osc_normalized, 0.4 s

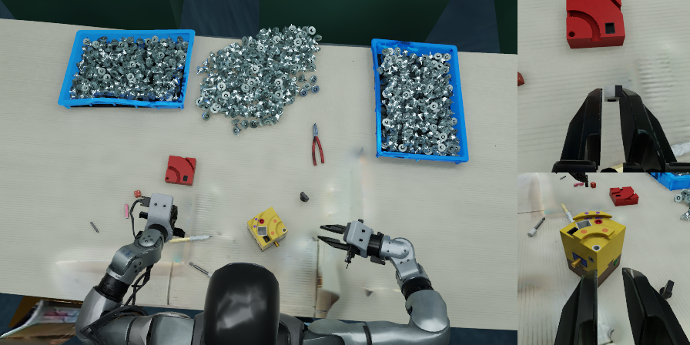R 237 -152 150, 24 91 -34, 97 -25 0, 17. L 284 217 76, 71 -10 -70, -13 -99 1, 12. Camera 42 -8 1158, 31 1 -95, 7 -100 1

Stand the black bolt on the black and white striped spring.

[0.000, 0.000, 0.000, 0.000, 0.000, 0.000, 0.60, -0.088, -0.303, 0.127, -0.035, -0.050, -0.256, 1.00]
